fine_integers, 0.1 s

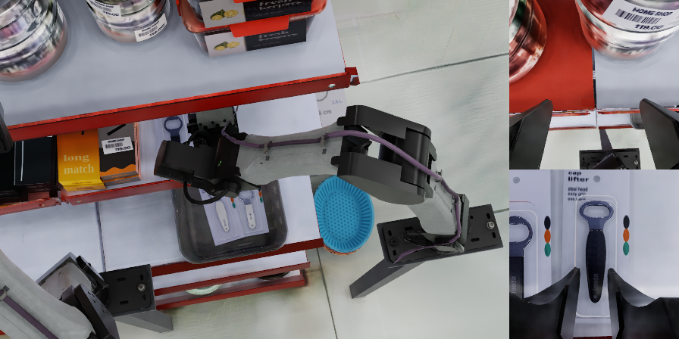R 246 50 340, 78 -4 -62, -3 -100 3, 28. L 187 349 733, 85 -1 -53, -3 -100 -2, 87. Camera -152 52 1430, 28 -5 -96, -18 -98 0
24597,4976,33976,27896,-147,13483,2774,18715,34918,73266,-27460,514,-15210,8700

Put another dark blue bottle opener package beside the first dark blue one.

24687,5725,32786,28298,-223,13264,2734,18717,34907,73272,-27460,522,-15218,8700
